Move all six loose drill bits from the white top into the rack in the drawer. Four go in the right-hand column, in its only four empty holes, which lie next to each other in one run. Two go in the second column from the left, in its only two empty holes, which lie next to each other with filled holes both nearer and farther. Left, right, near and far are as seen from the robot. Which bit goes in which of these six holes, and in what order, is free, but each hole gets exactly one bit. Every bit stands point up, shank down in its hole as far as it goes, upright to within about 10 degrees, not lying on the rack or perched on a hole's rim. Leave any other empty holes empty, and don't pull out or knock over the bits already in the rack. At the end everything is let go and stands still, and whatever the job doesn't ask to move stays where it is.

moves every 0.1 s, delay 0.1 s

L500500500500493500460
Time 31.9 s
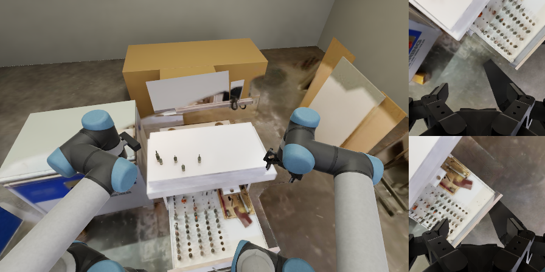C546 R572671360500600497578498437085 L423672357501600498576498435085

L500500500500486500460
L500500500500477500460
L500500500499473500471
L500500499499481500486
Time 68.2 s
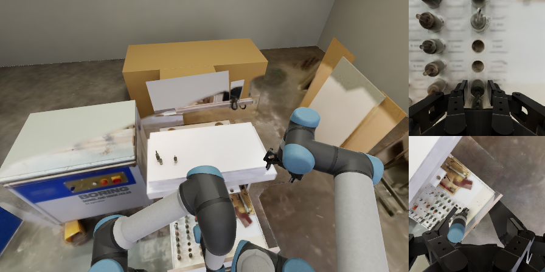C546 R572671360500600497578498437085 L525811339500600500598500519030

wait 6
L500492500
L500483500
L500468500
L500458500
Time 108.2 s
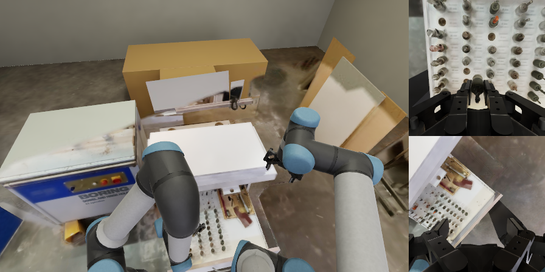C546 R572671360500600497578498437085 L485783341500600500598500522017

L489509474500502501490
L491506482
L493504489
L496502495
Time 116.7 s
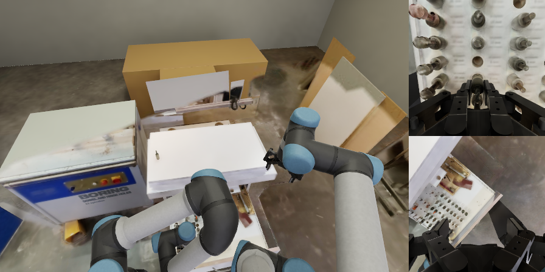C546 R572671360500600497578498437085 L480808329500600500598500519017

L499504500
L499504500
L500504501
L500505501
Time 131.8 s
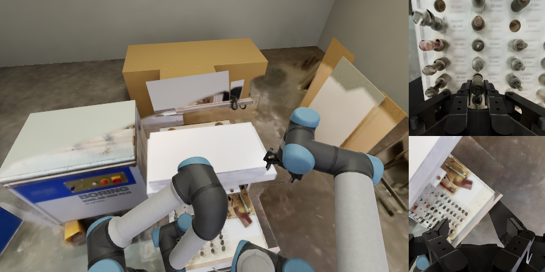C546 R572671360500600497578498437085 L478805337499600500598501519017

L500503500
L500503500
L500503500
L500502500
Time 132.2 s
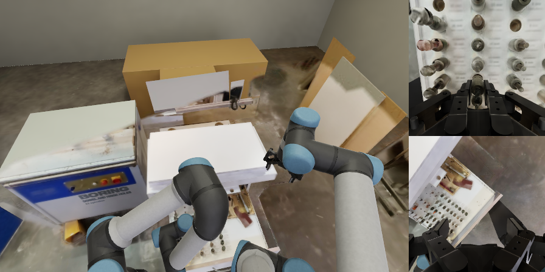C546 R572671360500600497578498437085 L478806337500600500598501519017

L500503500
L500503500
L500503500
L500502500
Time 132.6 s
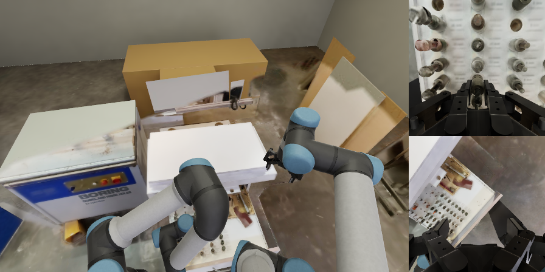C546 R572671360500600497578498437085 L478807337500600500598500519017

L500503500
L500503500
L500503500
L500503500
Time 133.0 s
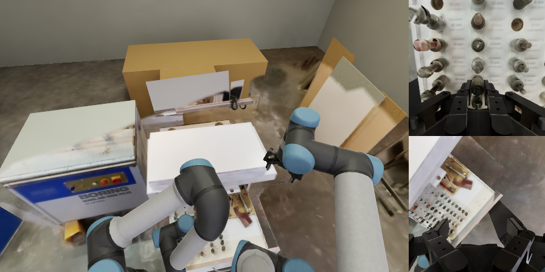C546 R572671360500600497578498437085 L478808337500600500598501519017

L500503500
L500503500
L500502501
L500503501
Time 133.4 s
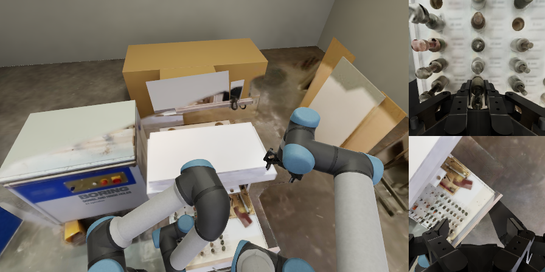C546 R572671360500600497578498437085 L478808337500600500598500519017

L500503500
L500503500
L500502500
L500503500
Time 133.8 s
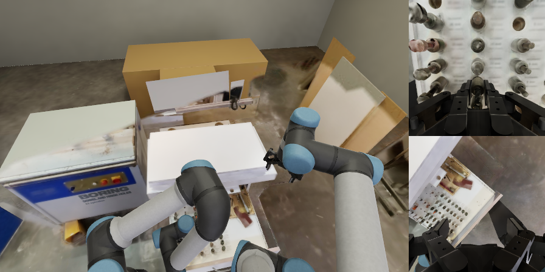C546 R572671360500600497578498437085 L479809337500600500598500519017

L500503500
L500503500
L500503500
L499502500
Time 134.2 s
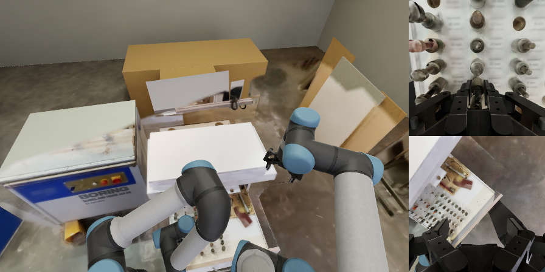C546 R572671360500600497578498437085 L479810337500600500598500519017

hold
hold
hold
L500500500500500500514
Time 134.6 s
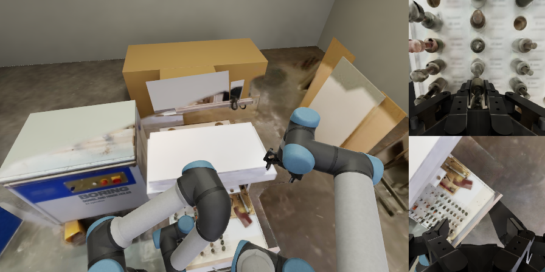C546 R572671360500600497578498437085 L478811337500600500598500519017

L500500500500500500513
L500500500500500500513
L500500500500500500506
hold
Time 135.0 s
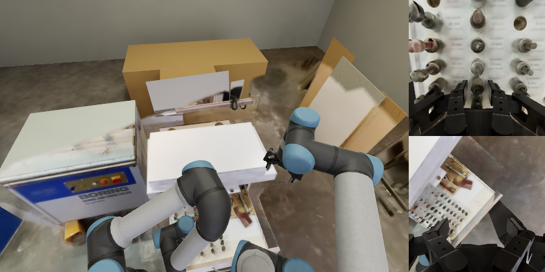C546 R572671360500600497578498437085 L478811337500600500598500519030

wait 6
L500492500
L500484500
L500470500
L500462500
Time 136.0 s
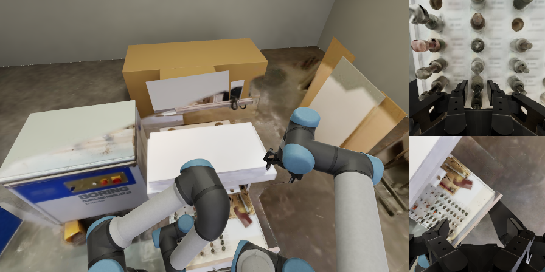C546 R572671360500600497578498437085 L479807337500600500598500519030

L501450500
L502444500
L509442502
L516443503
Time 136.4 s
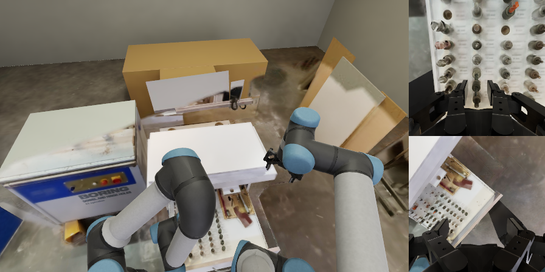C546 R572671360500600497578498437085 L479792337499600500598501519030

L526451505
L531457506
L531470506
L527476505
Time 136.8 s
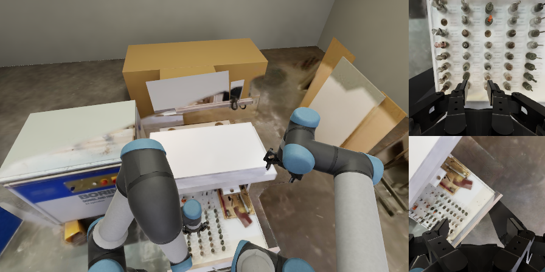C546 R572671360500600497578498437085 L488772339499600500598501519030

L516488502
L508494501
hold
hold
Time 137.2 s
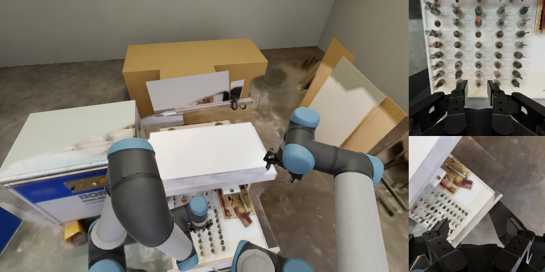C546 R572671360500600497578498437085 L493768340499600500598501519030

hold
hold
hold
hold
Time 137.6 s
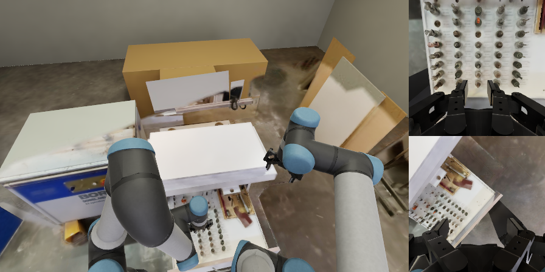C546 R572671360500600497578498437085 L493768340499600500598501519030

hold
hold
hold
hold
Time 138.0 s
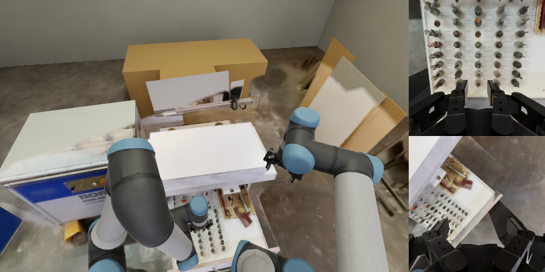C546 R572671360500600497578498437085 L493768340499600500598501519030

hold
hold
hold
hold
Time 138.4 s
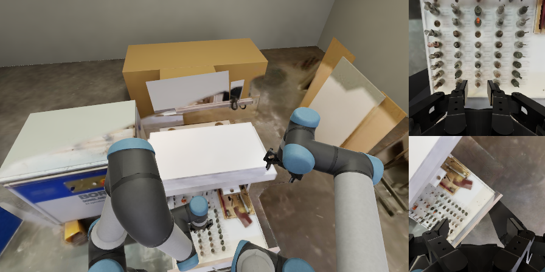C546 R572671360500600497578498437085 L493768340499600500598501519030

done
